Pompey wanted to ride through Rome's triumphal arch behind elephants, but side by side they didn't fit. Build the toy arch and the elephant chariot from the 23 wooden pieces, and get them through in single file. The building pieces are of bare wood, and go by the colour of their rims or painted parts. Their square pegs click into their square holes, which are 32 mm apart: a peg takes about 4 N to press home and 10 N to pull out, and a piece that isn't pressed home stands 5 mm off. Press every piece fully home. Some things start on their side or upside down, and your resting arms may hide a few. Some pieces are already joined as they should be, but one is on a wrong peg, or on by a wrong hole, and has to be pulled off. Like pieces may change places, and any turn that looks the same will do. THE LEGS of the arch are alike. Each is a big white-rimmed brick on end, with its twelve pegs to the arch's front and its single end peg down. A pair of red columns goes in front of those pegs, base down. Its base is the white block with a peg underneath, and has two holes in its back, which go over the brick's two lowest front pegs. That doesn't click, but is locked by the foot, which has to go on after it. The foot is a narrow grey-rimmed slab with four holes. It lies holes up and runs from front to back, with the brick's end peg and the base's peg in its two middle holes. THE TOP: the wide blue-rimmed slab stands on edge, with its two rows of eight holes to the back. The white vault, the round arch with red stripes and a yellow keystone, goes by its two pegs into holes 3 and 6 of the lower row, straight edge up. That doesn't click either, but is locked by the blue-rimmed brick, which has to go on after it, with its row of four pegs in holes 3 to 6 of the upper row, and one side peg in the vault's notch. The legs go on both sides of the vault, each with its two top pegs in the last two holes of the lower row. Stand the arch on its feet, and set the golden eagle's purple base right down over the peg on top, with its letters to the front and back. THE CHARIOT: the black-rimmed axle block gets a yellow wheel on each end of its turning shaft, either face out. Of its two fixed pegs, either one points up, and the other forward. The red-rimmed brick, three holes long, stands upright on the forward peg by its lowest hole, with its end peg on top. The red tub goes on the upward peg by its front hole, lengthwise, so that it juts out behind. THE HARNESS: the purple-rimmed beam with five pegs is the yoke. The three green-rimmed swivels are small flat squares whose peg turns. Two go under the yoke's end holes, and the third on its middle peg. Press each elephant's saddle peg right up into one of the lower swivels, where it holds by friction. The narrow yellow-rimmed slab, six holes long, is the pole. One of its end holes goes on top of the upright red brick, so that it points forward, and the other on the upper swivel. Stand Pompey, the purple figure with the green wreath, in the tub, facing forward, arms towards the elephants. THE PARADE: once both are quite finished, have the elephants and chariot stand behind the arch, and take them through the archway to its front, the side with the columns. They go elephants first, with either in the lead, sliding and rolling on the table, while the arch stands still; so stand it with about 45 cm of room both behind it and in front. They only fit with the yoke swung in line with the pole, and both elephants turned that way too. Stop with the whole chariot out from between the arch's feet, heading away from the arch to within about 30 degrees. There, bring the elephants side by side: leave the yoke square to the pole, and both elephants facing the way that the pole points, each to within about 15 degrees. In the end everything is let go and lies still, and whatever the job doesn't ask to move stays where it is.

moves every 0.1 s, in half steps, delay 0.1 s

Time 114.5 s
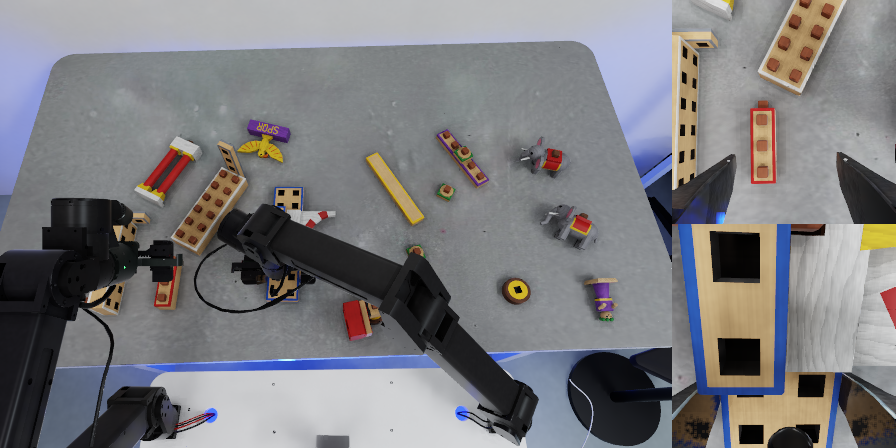C567 R472712311500600501600500499063 L422667308501591542600500498061

R502508500
R502504500
hold
hold
R502504500
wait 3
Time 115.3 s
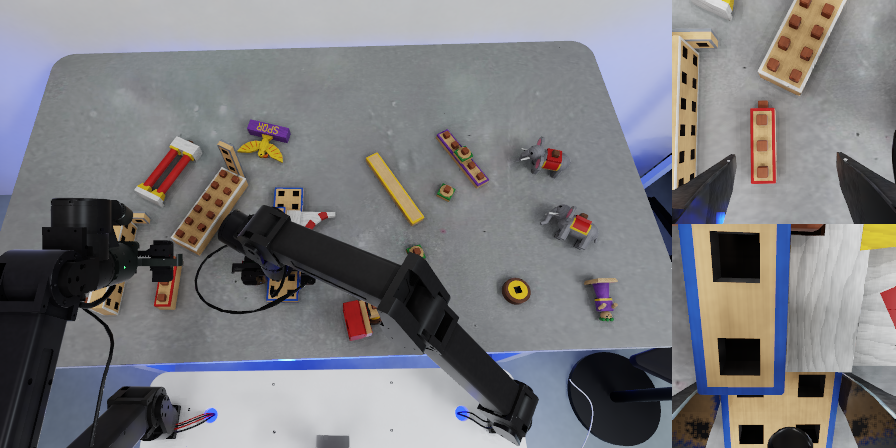C567 R472713311500600502600500499063 L422667308501591542600500498061

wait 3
R500500498500500500516
R500500498500500500516
R500500498500500500513
hold
hold
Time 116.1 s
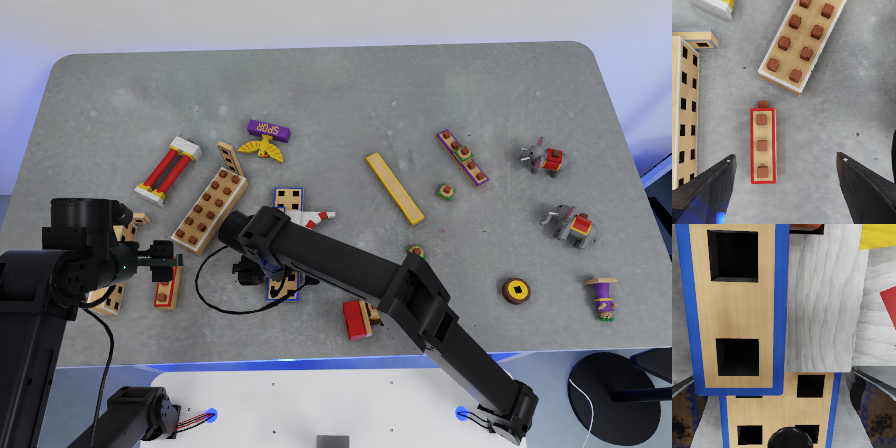C567 R472714311501600502600499499077 L422667308501591542600500498061

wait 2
R500492500
R500484498
R507448504502498502500
R512414511
R530420523505494507500
R552446534507492508500
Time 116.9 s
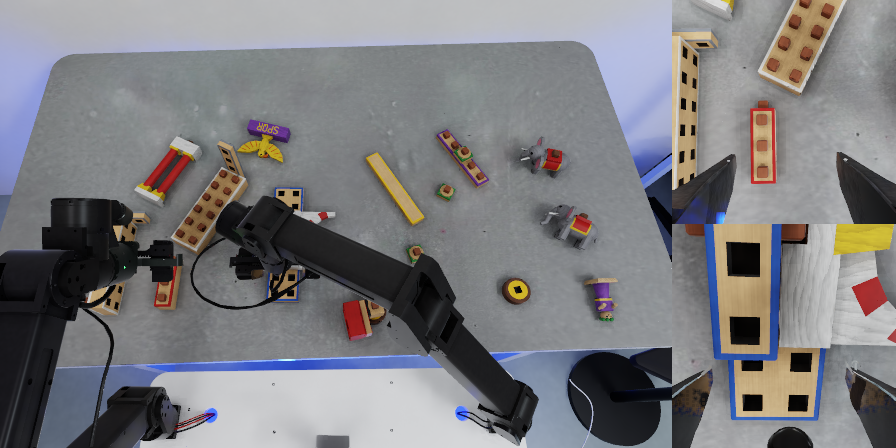C567 R473703312498600503600502500077 L422667308501591542600500498061

R561466542509492506500
R533480527507494506500
R534482524509492506500
R546484522511490506500
R563476532514490509500
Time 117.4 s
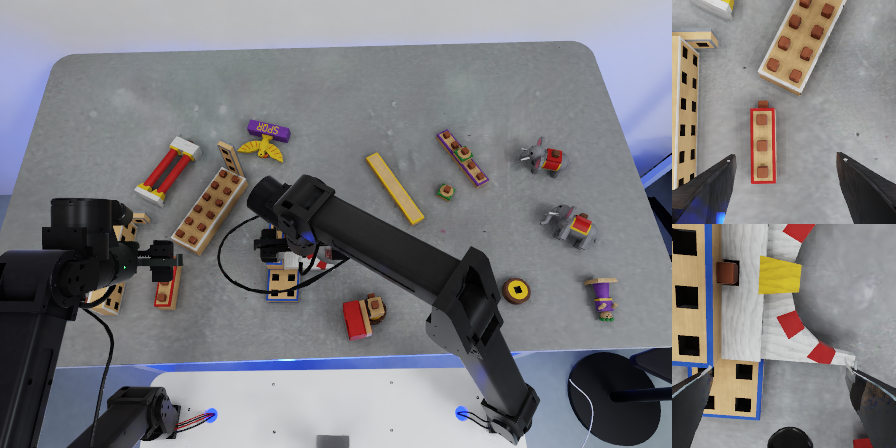C567 R485696319494599508600506505077 L422667308501591542600500498061

R539480527511492506500
R539488519511492504500
R552494513511490504500
R570486519515490505500
R541486521513492507500
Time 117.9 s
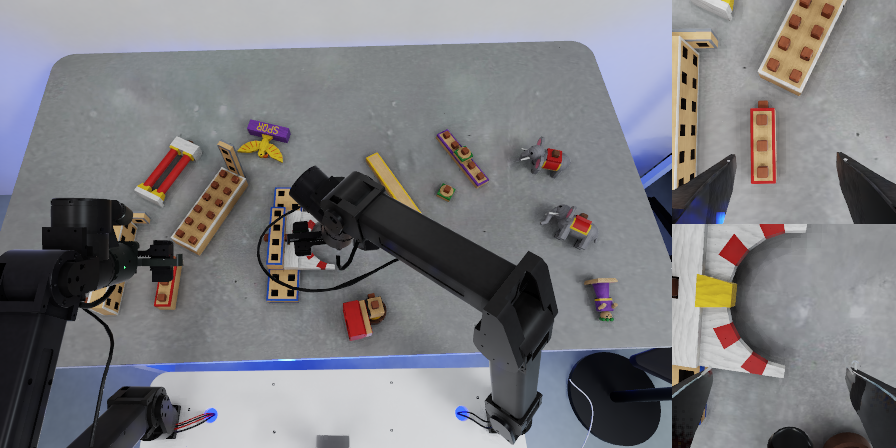C567 R499692323489598516599509511077 L422667308501591542600500498061

R538492512513492505500
R552500505514490503500
R572496507518490504500
R543494511514494503500
R540498504514492503500
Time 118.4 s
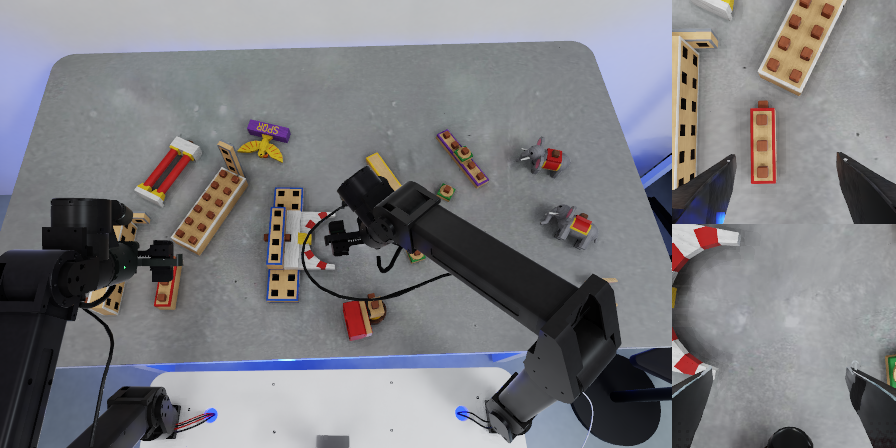C567 R513691325486596525598510517077 L422667308501591542600500498061

R552506497516490501500
R571506495520490502500
R540500502516494501500
R537504500514494501500
R546512494516492499500
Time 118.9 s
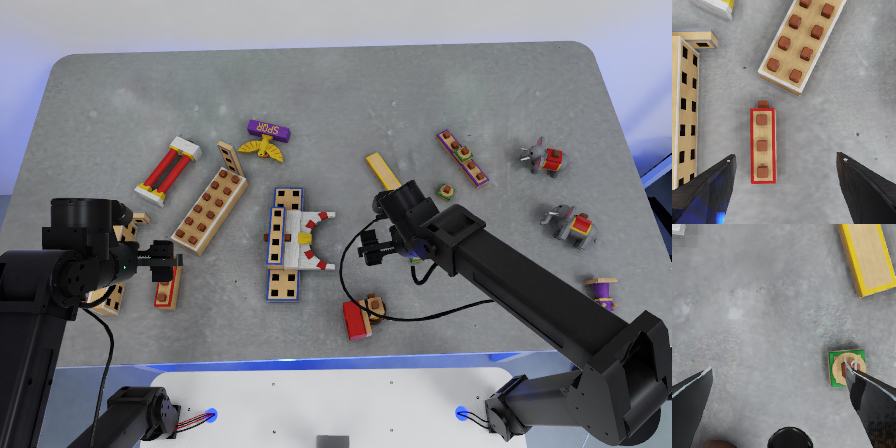C567 R526693323485593534597507523077 L422667308501591542600500498061

R555514489516492499500
R537508498516492499500
R524512503514494501500
R518516504512496501500
R515516505510496500500
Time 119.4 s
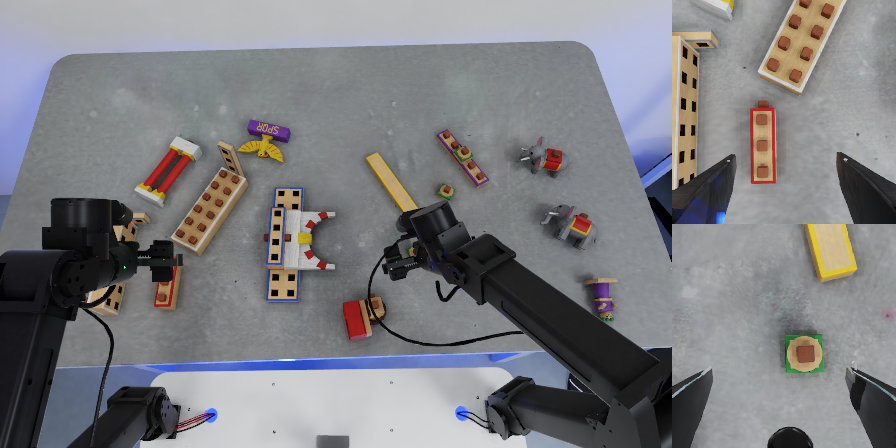C567 R537697320485590542596503527077 L422667308501591542600500498061

R511512506508496500500
R509508506508496502500
R507506506508498502500
R505504505506498501500
R503504505506498501500
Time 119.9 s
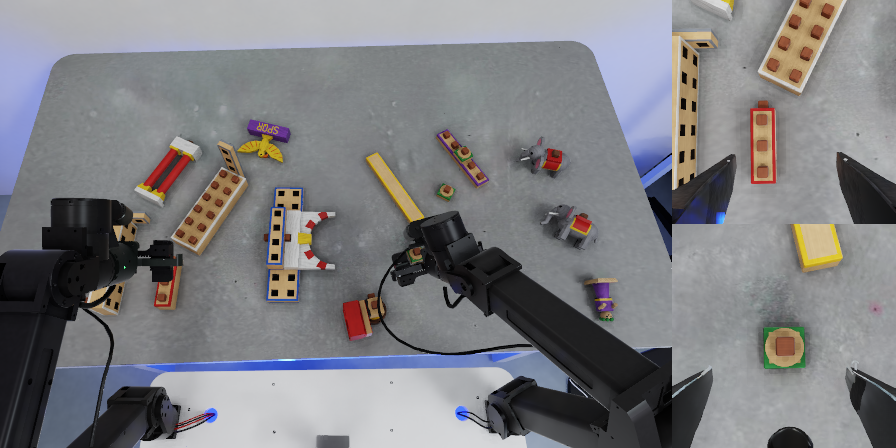C567 R540701320486588545596500528077 L422667308501591542600500498061

R505504505506498501500
R503502505506498501500
R499498506505498503500
R497496505
R495494505
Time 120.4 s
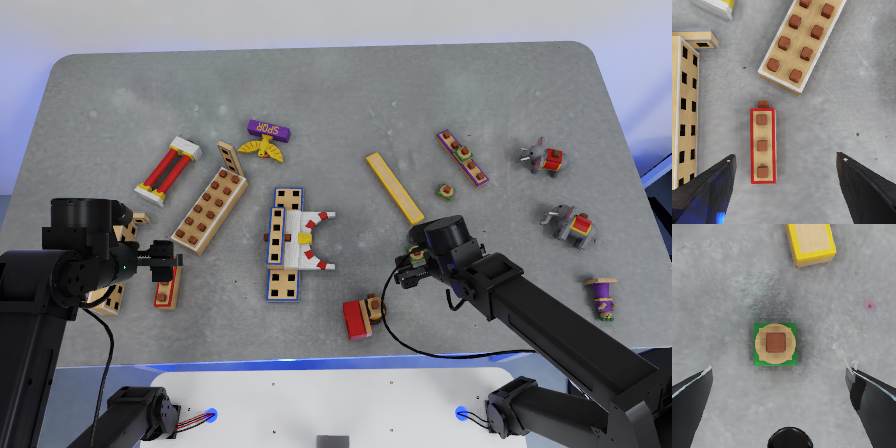C567 R542703320487587547596499529077 L422667308501591542600500498061

R493494505
R493494505
R493494505
R493496503
R496496501
hold
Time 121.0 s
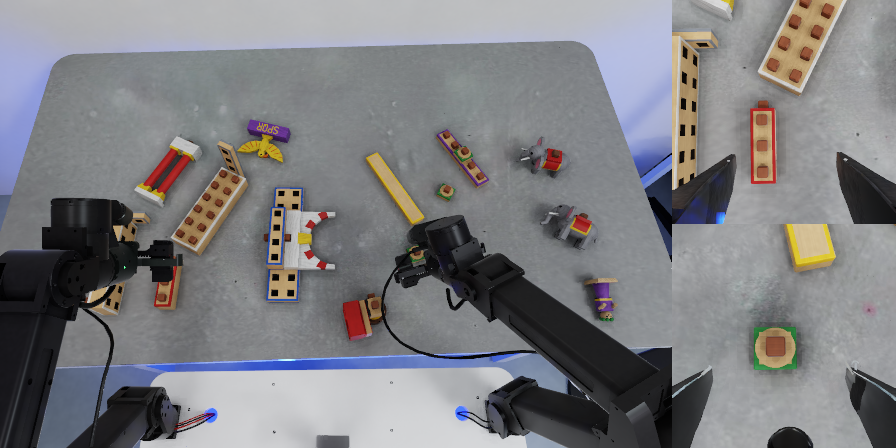C567 R542703320486587548596500529077 L422667308501591542600500498061

hold
hold
R497508505500498500477
R496514509500498500477
R495524513500498500486
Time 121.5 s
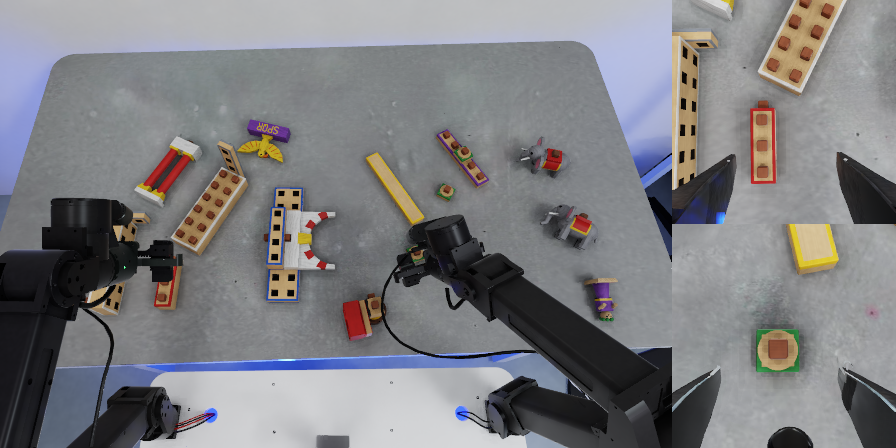C567 R541703321485586548595500530062 L422667308501591542600500498061

R497528516
R497528514
R498516510
R498512508
R500514508
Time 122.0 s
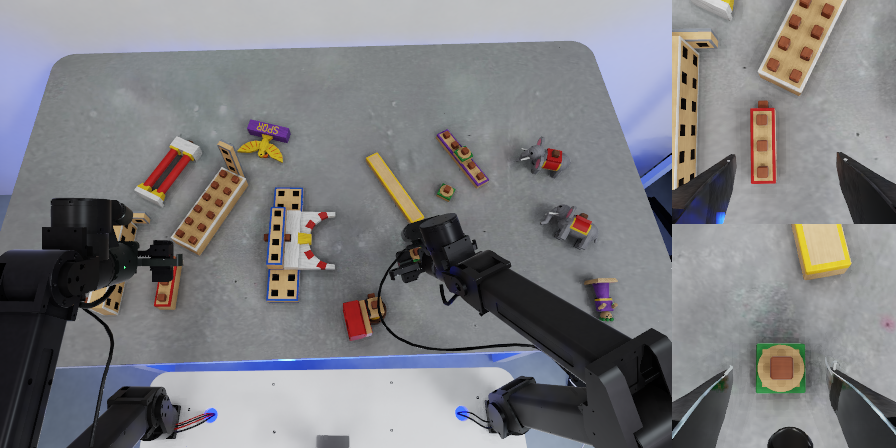C567 R540708324485586548595500531054 L422667308501591542600500498061

R500516508
R501516506
R499516506
R499514504
R502508502
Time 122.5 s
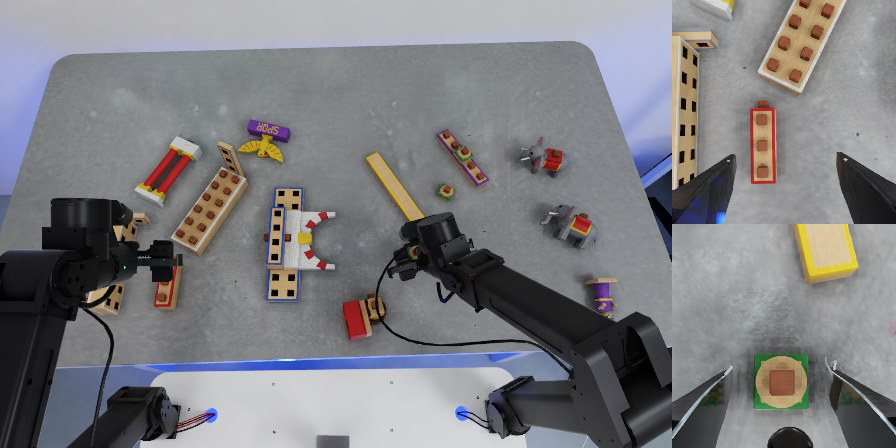C567 R540711326485586548595500531054 L422667308501591542600500498061

R502506500
R502504498
R502504498
R503504497
R503504497
hold
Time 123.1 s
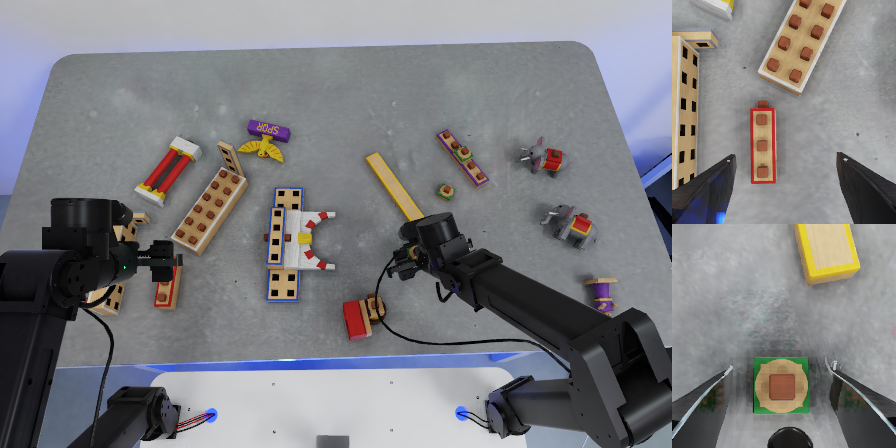C567 R540712326485586548595500531054 L422667308501591542600500498061

hold
hold
R500500500500500500460
R500500500500500500460
R500500500500500500460
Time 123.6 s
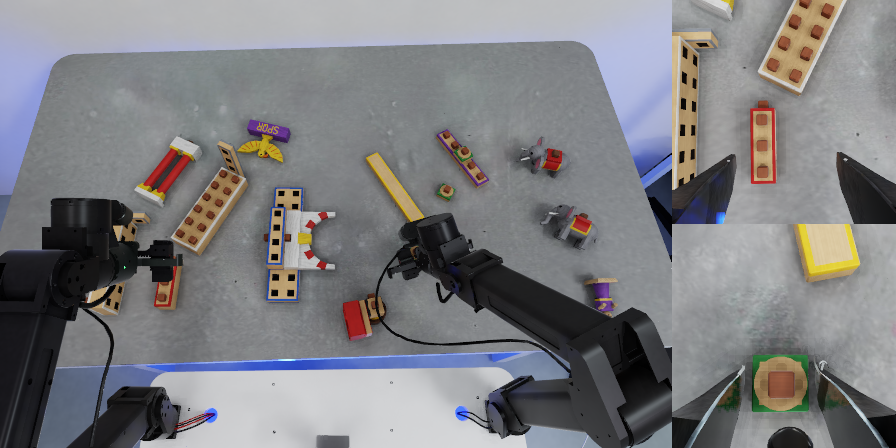C567 R540712326485587548595500530035 L422667308501591542600500498061

R500500500500500500471
R500500500500500500471
R500500500500500500471
R500492500
R500484500
R509454516500504500490
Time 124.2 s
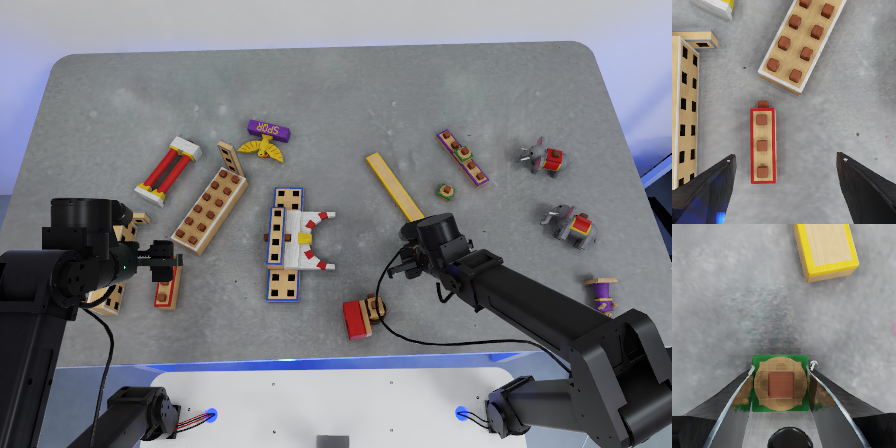C567 R540712325485587548595500530030 L422667308501591542600500498061

R517426534500506500490
R532434550500510500490
R540460552497512497490
R544476552497514497490
R527484534498508500490
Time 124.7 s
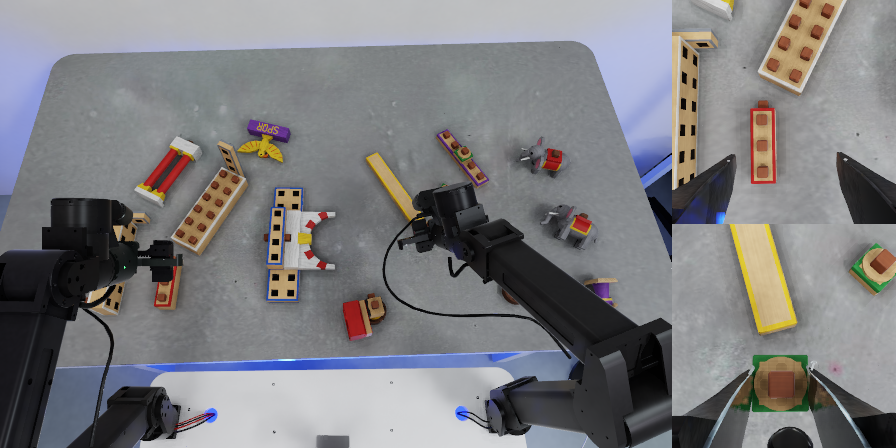C567 R546700335489587549597500523030 L422667308501591542600500498061

R531482535500508500490
R540480541498510500490
R552476554500514500490
R533484536500508500490
R535488530498508500490
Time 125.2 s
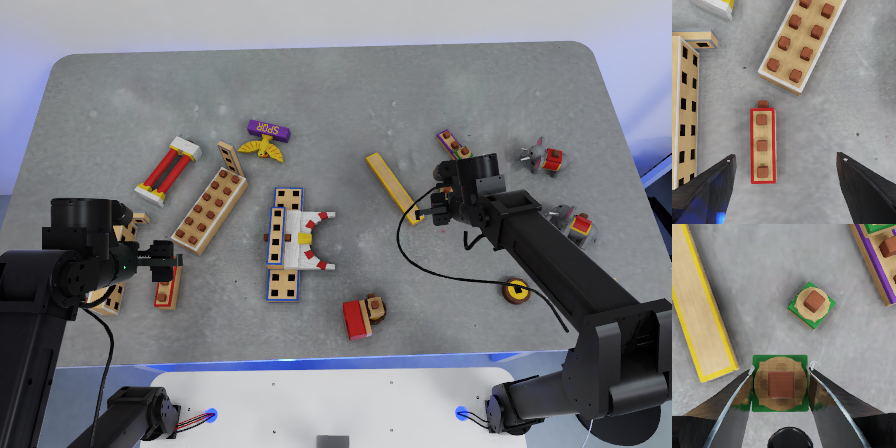C567 R555695346493587550599500513030 L422667308501591542600500498061

R545484536498510500490
R559480547500514500490
R538486531500508500490
R539490527500506500490
R551488531498508500490
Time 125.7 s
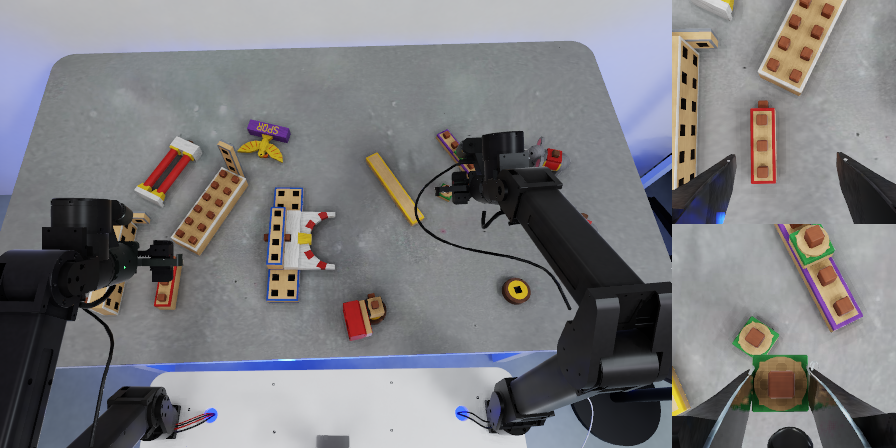C567 R565693354497587550600500505030 L422667308501591542600500498061

R567486541500512500490
R544490526500508500490
R542492521498508500490
R552490523498508500490
R569488529500512500490
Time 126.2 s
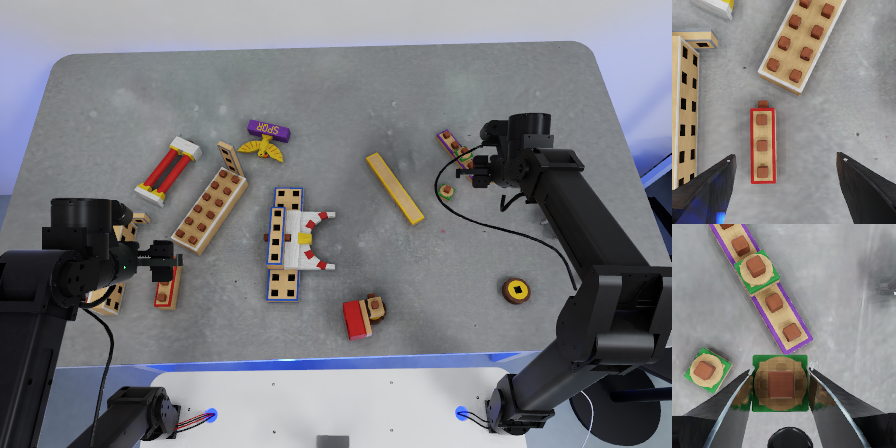C567 R577690361501587549600500497030 L422667308501591542600500498061

R547494518500508500490
R543494517500508500490
R555492520500508500490
R573492522500512500490
R550496513498508500490
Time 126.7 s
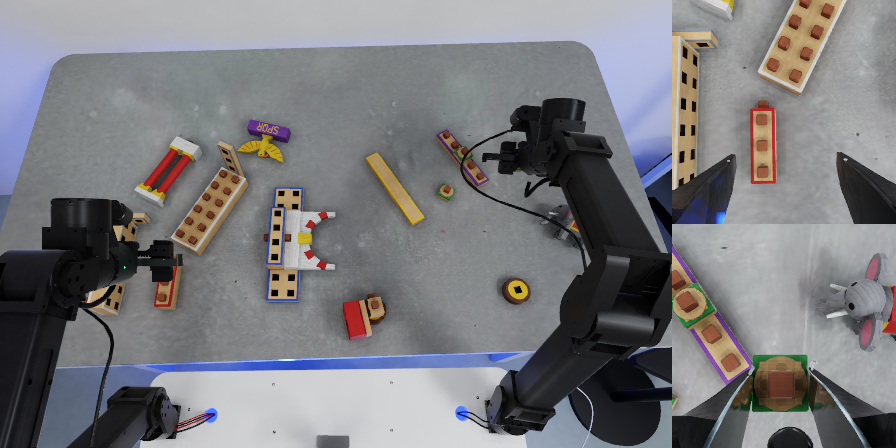C567 R592689366506587550599500488030 L422667308501591542600500498061

R547498510498506502490
R555496512500508502490
R567496510500510500490
R552498507500508500490
R536506506500504500490
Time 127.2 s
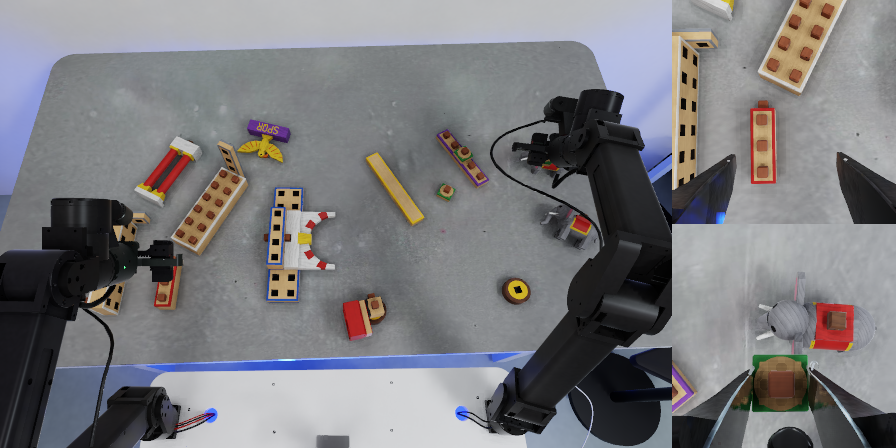C567 R606688369510587549598500480030 L422667308501591542600500498061

R529510506500504502490
R529510506
R525508505500502500490
R520506504
R515504505500502500490
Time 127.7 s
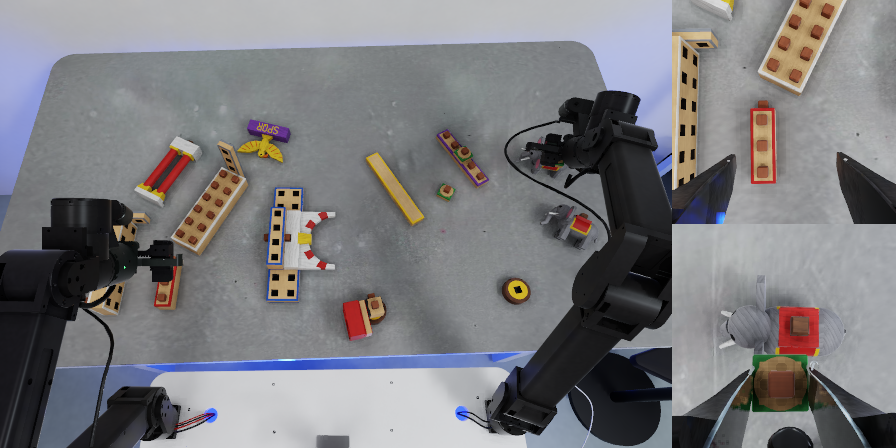C567 R613690369511587548597500477030 L422667308501591542600500498061

R515504507
R515504505502502500490
R516506503
R513504505
R505506503
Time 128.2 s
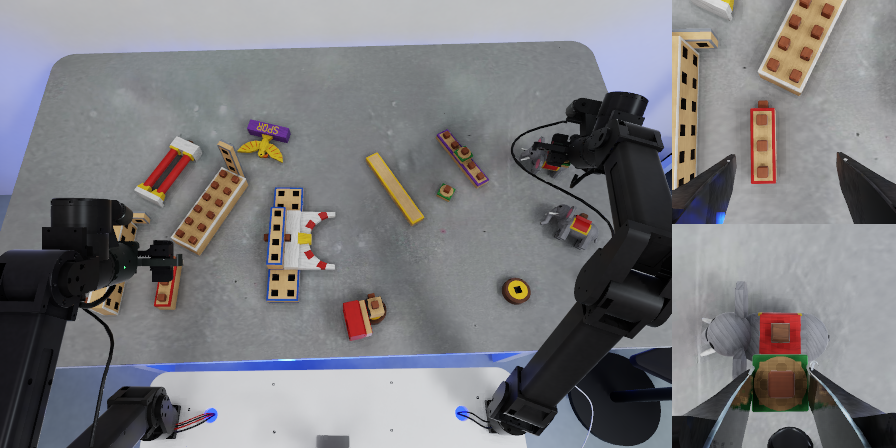C567 R616691369512587548597500475030 L422667308501591542600500498061

R501502504
R499500504
R499500504
R499500504
hold
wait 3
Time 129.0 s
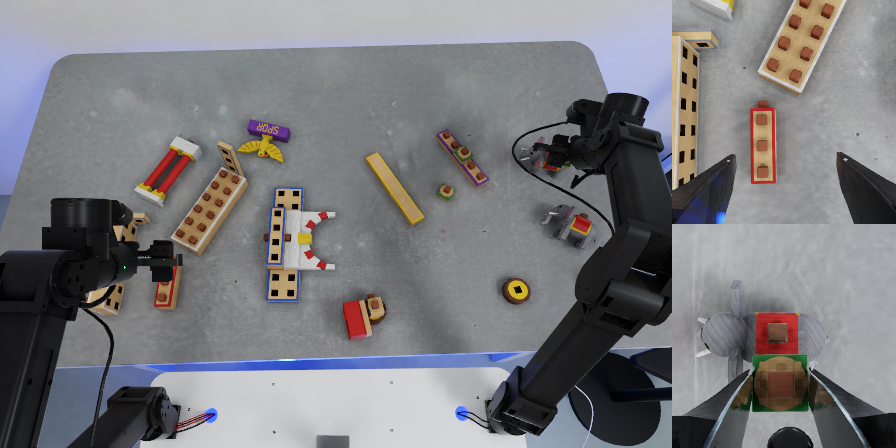C567 R617692370512587548597500476030 L422667308501591542600500498061

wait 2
R503500515
R505500526498502500490
R504502519
R503504513
R506504511
R505504513
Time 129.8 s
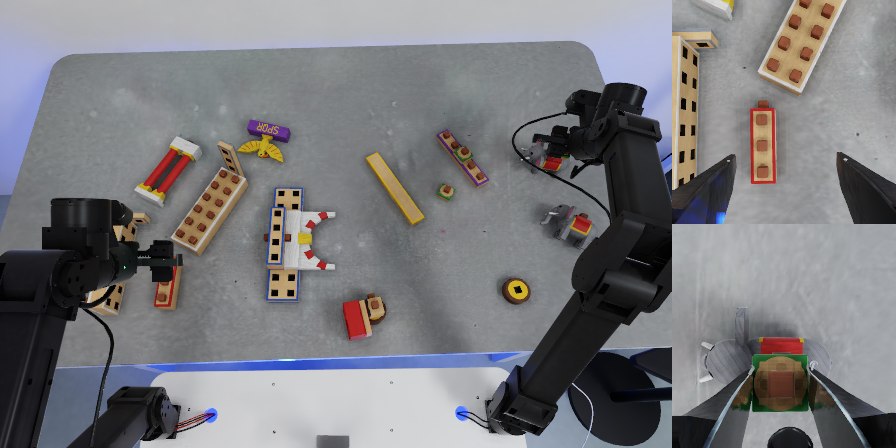C567 R617691375511587549597500477030 L422667308501591542600500498061

R506504509
R505510507
R503514503
R503518503
R504510501
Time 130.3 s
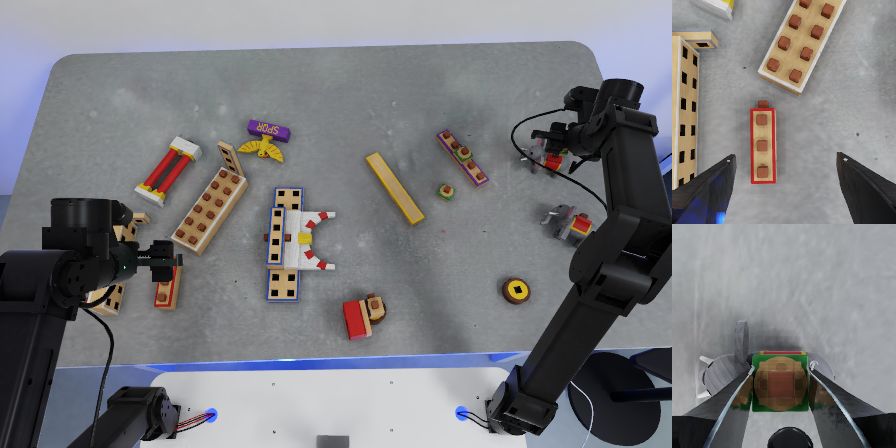C567 R618693378511587548597501477030 L422667308501591542600500498061

R504506499
R502502498
R503502497
R503502497
R503502497
R502504498
hold
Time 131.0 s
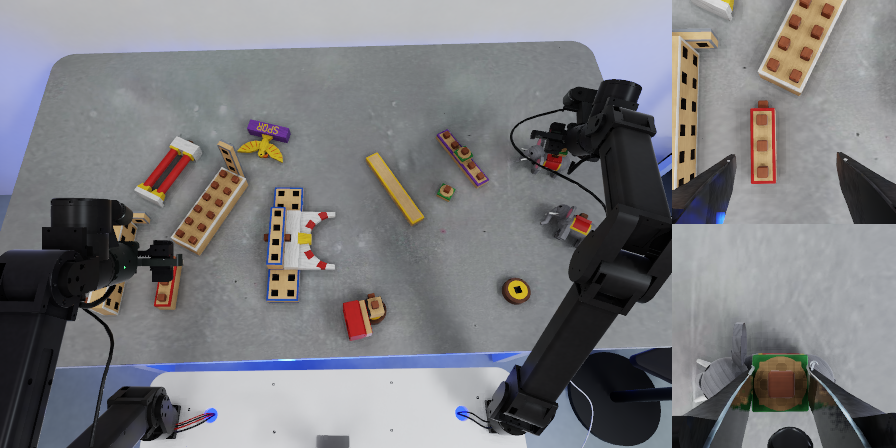C567 R618693378512587548597500476030 L422667308501591542600500498061

hold
hold
R501502496
R501504494500504500490
R501502494
R502496498
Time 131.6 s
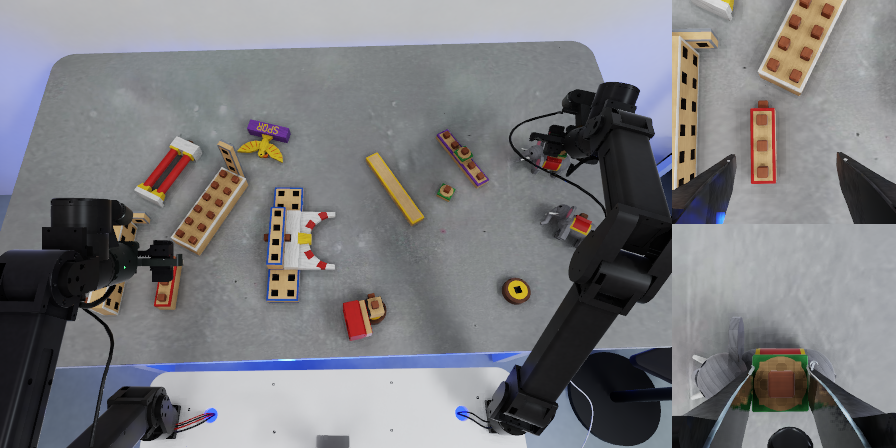C567 R618695377512587547597500474030 L422667308501591542600500498061

R502494500
R500494500
R500494500
R500496500
hold
hold
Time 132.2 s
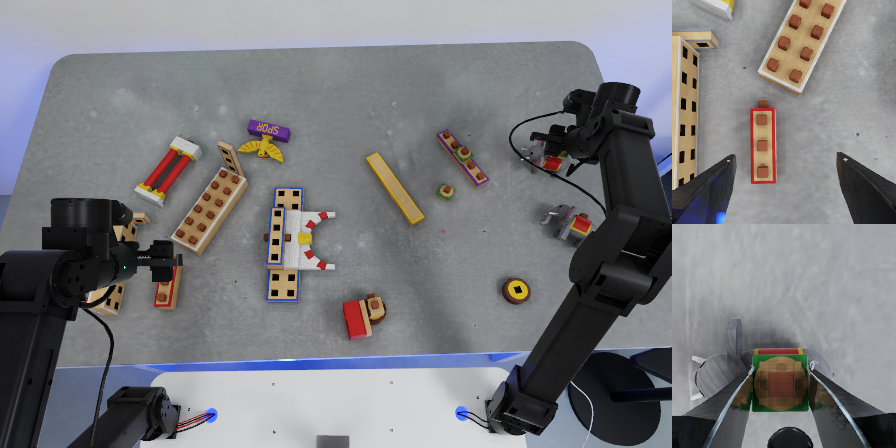C567 R618694377513587548596500474030 L422667308501591542600500498061

hold
R500502502
R500504502
R502506502
R500510502
R500512500
R500514500
R500512500
R500508500
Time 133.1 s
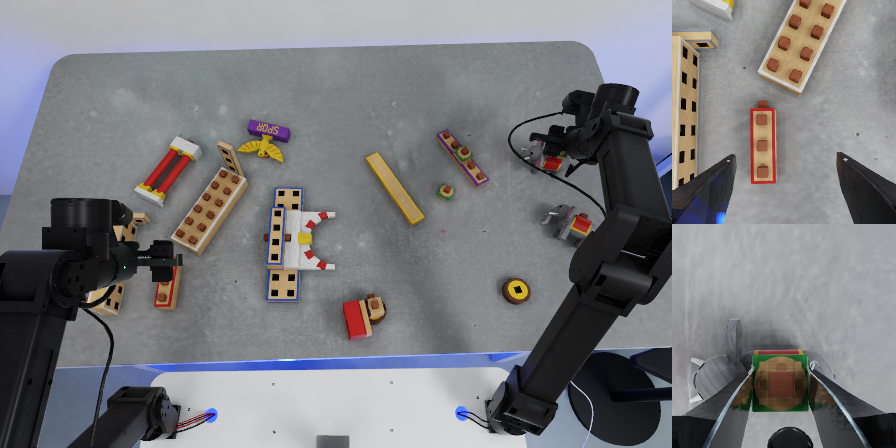C567 R618695377513587548596500474030 L422667308501591542600500498061

R500508500
R500506500
R500506500
R500506500
hold
hold
